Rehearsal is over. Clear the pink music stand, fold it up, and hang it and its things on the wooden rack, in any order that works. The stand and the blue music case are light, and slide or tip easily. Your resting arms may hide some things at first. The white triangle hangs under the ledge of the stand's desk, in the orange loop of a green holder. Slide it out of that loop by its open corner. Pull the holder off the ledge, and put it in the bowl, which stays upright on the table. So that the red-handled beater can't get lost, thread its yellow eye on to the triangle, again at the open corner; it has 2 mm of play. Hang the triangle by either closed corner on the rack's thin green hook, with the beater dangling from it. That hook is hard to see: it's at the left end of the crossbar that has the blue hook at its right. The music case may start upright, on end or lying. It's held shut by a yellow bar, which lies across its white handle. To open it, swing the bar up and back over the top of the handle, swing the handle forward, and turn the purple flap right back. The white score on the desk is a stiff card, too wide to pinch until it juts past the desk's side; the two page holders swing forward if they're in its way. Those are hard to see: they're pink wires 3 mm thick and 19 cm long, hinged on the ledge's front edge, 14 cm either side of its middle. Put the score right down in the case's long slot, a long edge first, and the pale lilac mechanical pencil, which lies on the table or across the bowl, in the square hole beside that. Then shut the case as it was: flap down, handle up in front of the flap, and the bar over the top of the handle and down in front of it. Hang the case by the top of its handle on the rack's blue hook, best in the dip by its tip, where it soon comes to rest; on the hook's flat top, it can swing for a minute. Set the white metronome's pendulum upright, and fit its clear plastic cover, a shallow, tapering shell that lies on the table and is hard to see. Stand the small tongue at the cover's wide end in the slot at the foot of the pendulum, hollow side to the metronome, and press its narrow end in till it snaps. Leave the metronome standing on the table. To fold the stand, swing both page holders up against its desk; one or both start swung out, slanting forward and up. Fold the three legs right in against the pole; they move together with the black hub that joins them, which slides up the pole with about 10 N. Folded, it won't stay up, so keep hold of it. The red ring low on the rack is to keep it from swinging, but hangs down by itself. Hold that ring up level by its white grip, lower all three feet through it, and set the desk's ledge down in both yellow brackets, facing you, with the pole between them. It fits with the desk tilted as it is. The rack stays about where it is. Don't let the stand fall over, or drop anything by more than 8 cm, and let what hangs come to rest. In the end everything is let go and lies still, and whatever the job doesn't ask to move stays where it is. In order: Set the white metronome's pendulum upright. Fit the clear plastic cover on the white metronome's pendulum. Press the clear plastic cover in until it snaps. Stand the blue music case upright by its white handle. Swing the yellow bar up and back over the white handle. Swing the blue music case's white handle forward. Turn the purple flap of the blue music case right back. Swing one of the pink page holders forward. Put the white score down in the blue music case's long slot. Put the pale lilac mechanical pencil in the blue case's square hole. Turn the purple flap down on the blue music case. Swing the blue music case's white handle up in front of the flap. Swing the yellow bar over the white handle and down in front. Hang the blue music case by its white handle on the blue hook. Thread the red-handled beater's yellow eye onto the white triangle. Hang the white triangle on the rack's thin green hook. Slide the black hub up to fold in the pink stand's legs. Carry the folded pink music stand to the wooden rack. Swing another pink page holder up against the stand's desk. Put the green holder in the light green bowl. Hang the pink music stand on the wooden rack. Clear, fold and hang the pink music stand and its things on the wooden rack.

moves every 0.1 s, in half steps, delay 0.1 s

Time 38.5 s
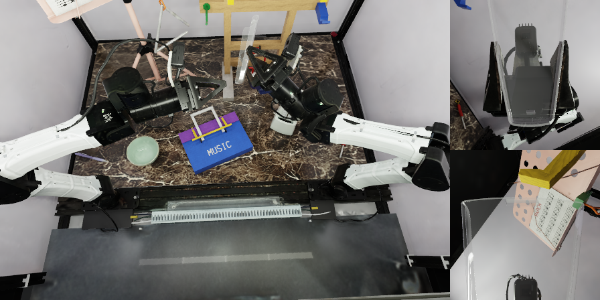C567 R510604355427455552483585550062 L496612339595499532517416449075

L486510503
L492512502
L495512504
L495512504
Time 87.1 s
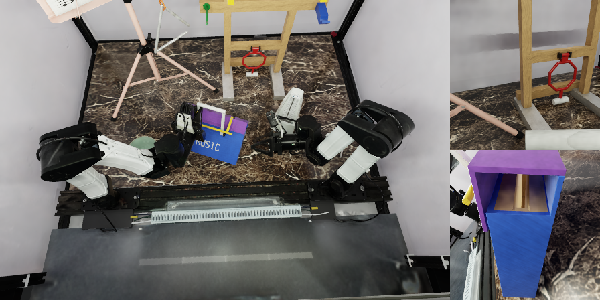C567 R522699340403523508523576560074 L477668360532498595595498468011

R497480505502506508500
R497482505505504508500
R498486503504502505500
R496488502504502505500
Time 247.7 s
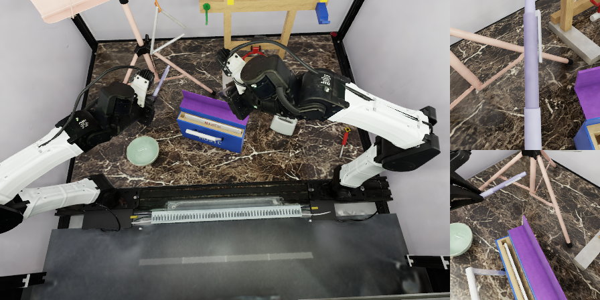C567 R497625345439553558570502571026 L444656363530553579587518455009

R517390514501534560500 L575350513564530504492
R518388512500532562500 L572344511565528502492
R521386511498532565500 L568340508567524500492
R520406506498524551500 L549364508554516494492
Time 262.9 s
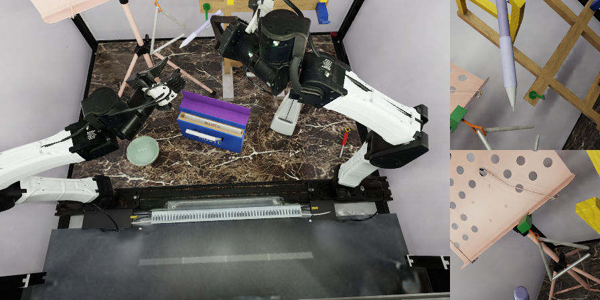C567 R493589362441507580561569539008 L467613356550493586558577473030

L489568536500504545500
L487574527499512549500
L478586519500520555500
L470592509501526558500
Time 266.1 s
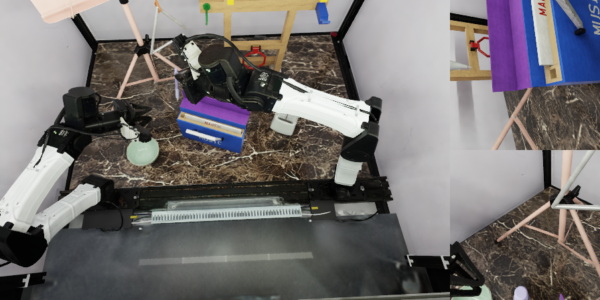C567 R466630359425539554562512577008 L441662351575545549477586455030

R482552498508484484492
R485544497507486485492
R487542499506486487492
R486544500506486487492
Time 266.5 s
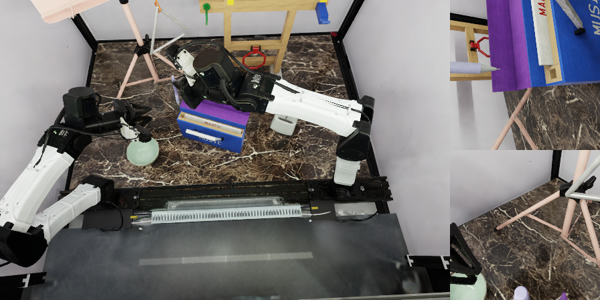C567 R464635358425543550557505582008 L441662351575545549477586455030

R487542501505488489492
R489538502507490490492
R491534503505490492492
R491534503505492492492
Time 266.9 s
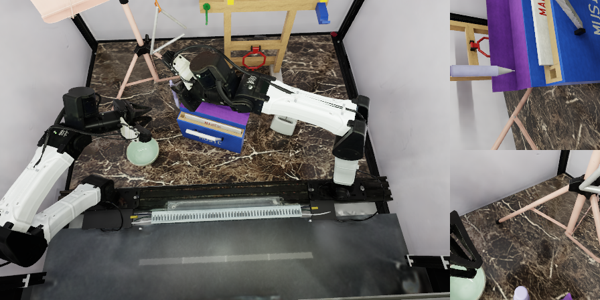C567 R462639358424545547553502585008 L441662351575545549477586455030

R491534503504492493492
R494528506503494495492
R497522505503496495492
R498516506
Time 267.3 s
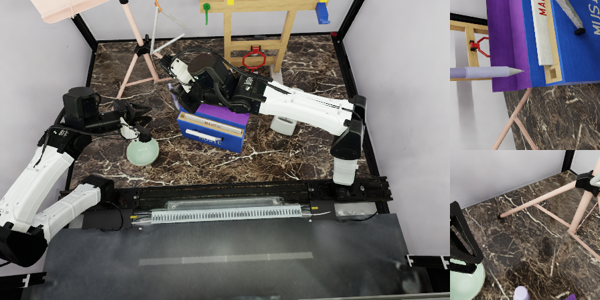C567 R461642357424547545550499586008 L441662351575545549477586455030

R498514506
R498514506
R498512506
R500512504
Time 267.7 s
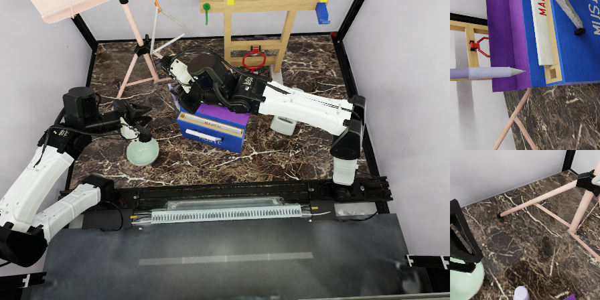C567 R461642357424547544550498587008 L441662351575545549477586455030

R500510504
R499506502
hold
R499496502
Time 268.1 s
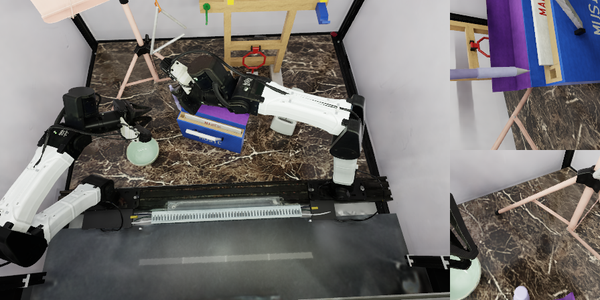C567 R461644358425548545550497587008 L441662351575545549477586455030

R500496500
hold
hold
hold
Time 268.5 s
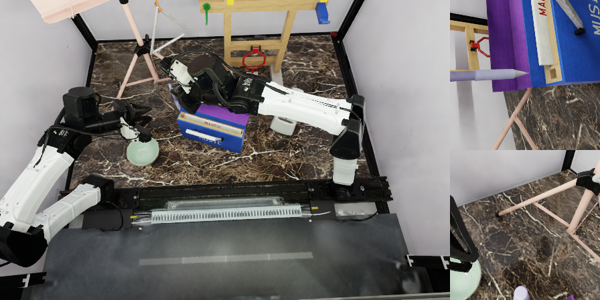C567 R461644358424547545549497587008 L441662351575545549477586455030

R501508498
R501514498501500503492
R501518498
R503510499
R503490499503500509492
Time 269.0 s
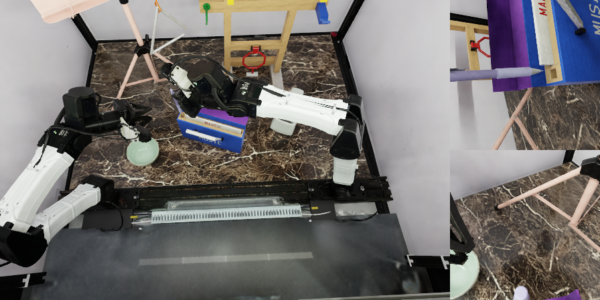C567 R461650358425550544549497587008 L441662351575545549477586455030

R501480498505500510492
R504480498505500510492
R506474499505500510492
R507466497505500510492
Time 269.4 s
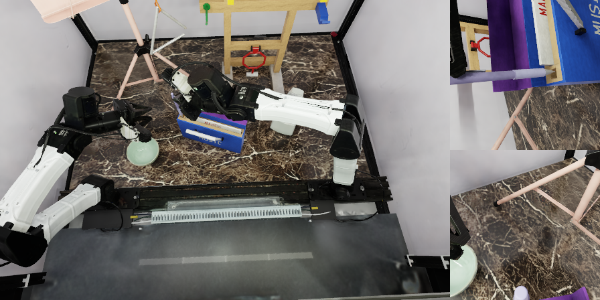C567 R460654358425549544549497587008 L441662351575545549477586455030

R509466497503500509492
R509466497503500507492
R512466496501500506492
R512466496
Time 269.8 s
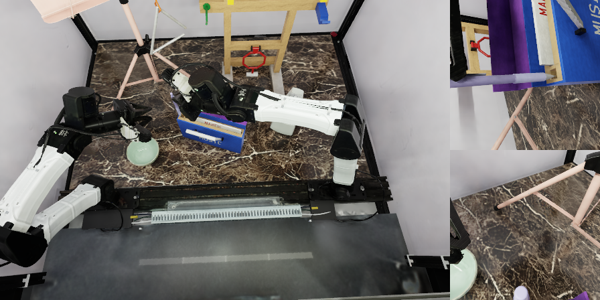C567 R460654358424547545549497587008 L441662351575545549477586455030

R512466496
R512468496
R509472497
R507484497
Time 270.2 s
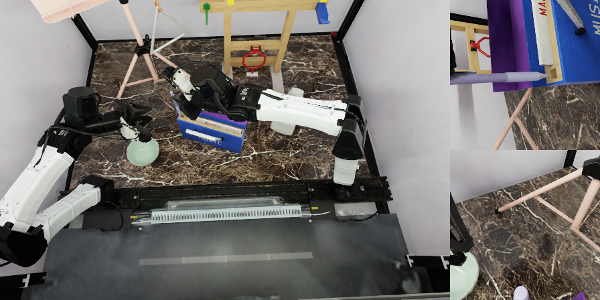C567 R460650358423545545549498587008 L441662351575545549477586455030

hold
R499510502
R497508501
R496506502
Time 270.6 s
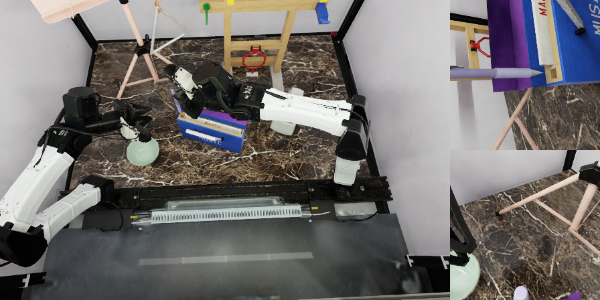C567 R461649358423545545549498587008 L441662351575545549477586455030

R496504502
R496504502
R496504502
R494502501
R494502501
R494502501
R494502501
R496502502
R497504501
R497504501
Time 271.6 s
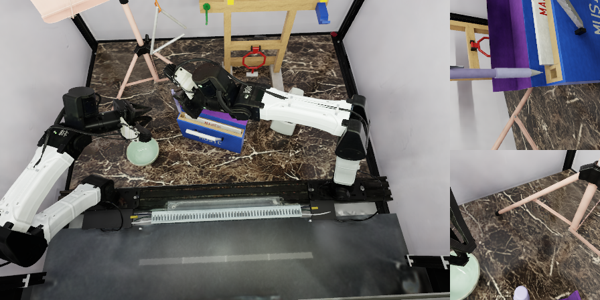C567 R461649358423545545549498587008 L441662351574545549477586455030

R497504501
hold
hold
hold
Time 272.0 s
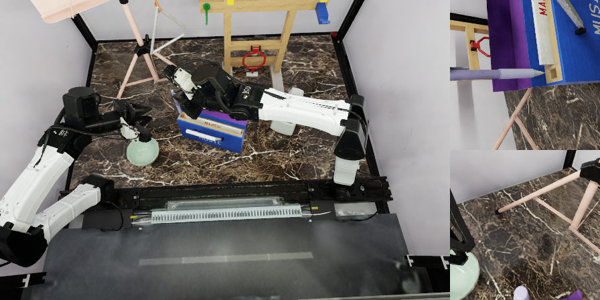C567 R461650358423546545549498587008 L441662351574545549477586455030

R500496500
R500496500
R500500500
R500506500
R500512500
R501518498
R501526498
R502536497
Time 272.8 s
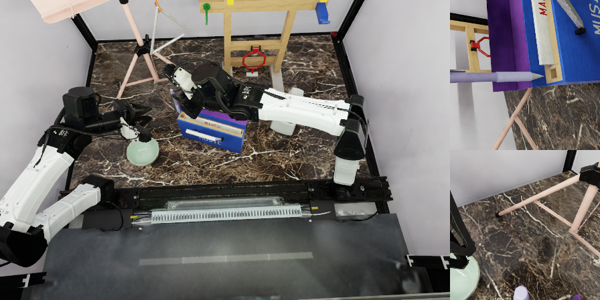C567 R461649358422544545549498587008 L441662351574545549477586455030

R504538498
R502536497
R502536497
R502534497
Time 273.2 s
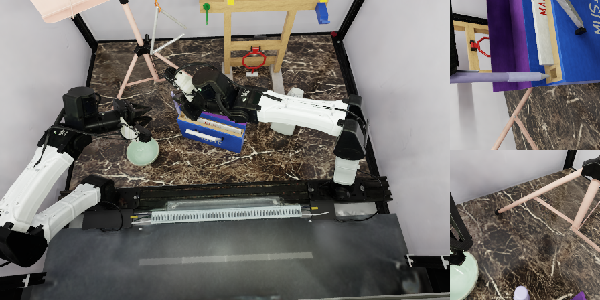C567 R460652358423544545549498587008 L441662351574545549477586455030

R502536497
R505538496
R505532496
R505530496
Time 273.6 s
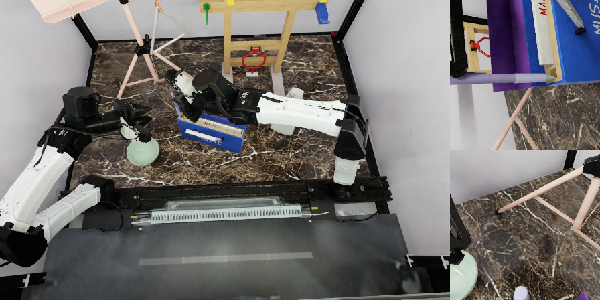C567 R460654358422543545549498587008 L441662351574545549477586455030

R508530495
R508530495499500494492
R508530495499500494492
R508530495499500494492
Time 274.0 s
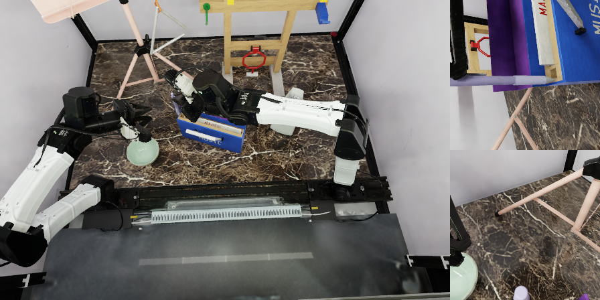C567 R460654358421542545549498587008 L441662351574545549477586455030

R509530494498500492492
R512530493497500491492
R512530493496500488492
R510530495496500488492
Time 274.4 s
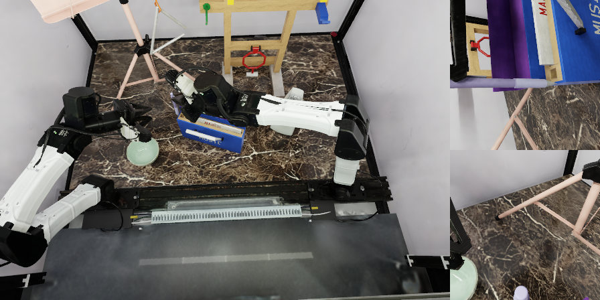C567 R459654358421540546549499587008 L441662351574545549477586455030

R509528494496500488492
R510528495496500488492
R510516495497500491492
R509506497497500491492
R509496497497500491492
R509488497498500492492
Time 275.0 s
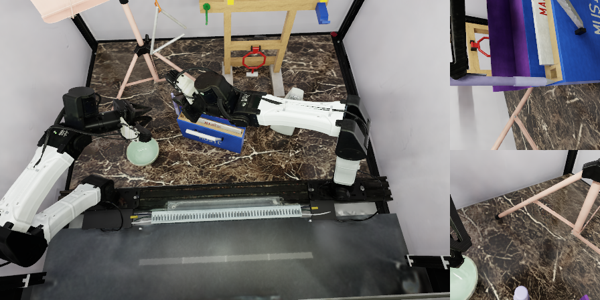C567 R460654358421541546549499587008 L441662351574545549477586455030

R508480498497500493492
R506472499
R506472499
R501472498
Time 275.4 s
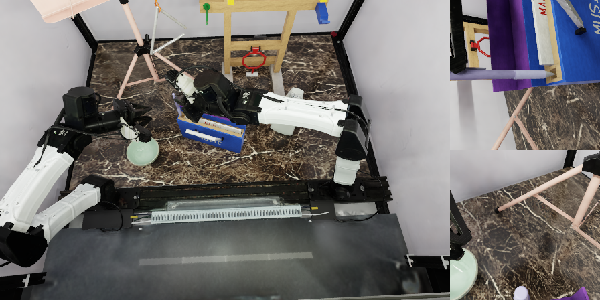C567 R461654358423545545549498587008 L441662351574545549477586455030

R500476500
R497472501
R497472501
R497472501
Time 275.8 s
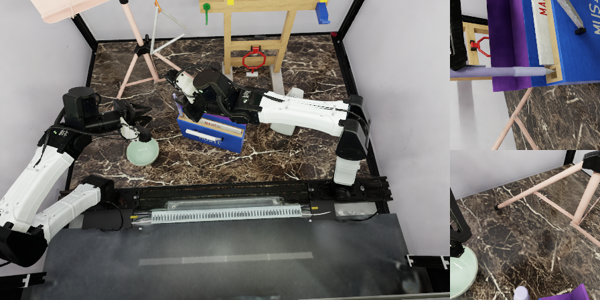C567 R462654358423546545549498587008 L441662351574545549477586455030

R496474502
R496476502503500507492
R494476501503500507492
R493476503503500507492
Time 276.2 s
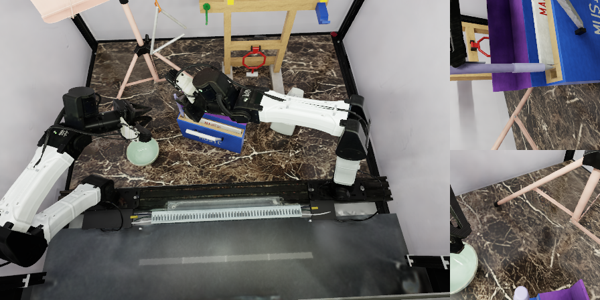C567 R462654357424548544549497587008 L441662351574545549477586455030

R493476503503500507492
R494478506503502509492
R492478505503500509492
R492478505503500509492
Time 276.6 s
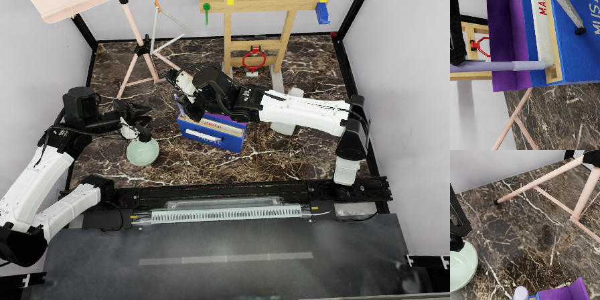C567 R463654357425549544549497587008 L441662351574545549477586455030

R492478505503500509492
R492478502503500509492
R492480502503500509492
R494484501503500507492
R498490503
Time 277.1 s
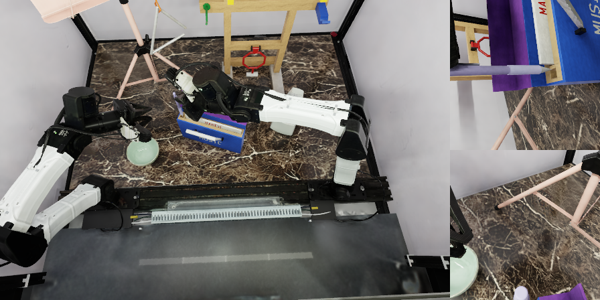C567 R462652358423546545549498587008 L441662351574545549477586455030

hold
hold
hold
hold
